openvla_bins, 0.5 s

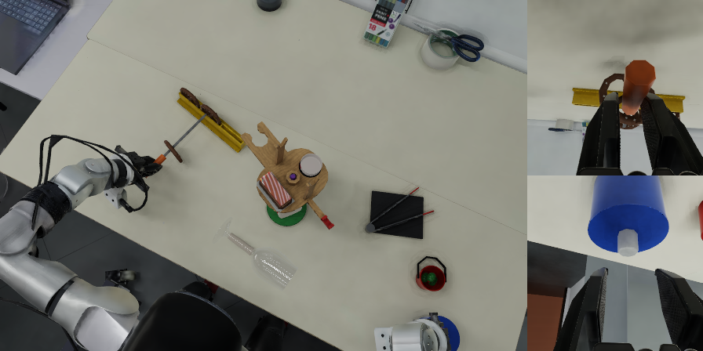R 321 294 776, 58 23 78, -5 -95 32, 35. L -238 -25 936, 47 -16 87, -74 -60 29, 14. Camera 940, 0 -32 -95

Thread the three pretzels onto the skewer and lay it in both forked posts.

128 128 128 128 128 128 113 126 131 130 128 125 130 0
